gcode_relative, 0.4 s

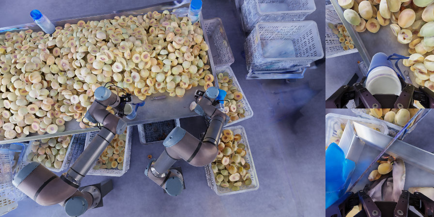R 542 -684 17, 8 -10 -99, -38 92 -12, 70. L 540 -91 209, -12 -23 -97, 89 -46 0, 83. Camera 248 -282 1354, 21 -4 -98, -19 -98 0

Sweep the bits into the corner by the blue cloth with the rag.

T1 G91 G1 X1.1 Y-0.6 Z0.7 A0.0 B-0.3 C1.9 S77.6
T2 G91 G1 X0.5 Y-1.2 Z-17.8 A0.0 B0.0 C0.0 S42.6
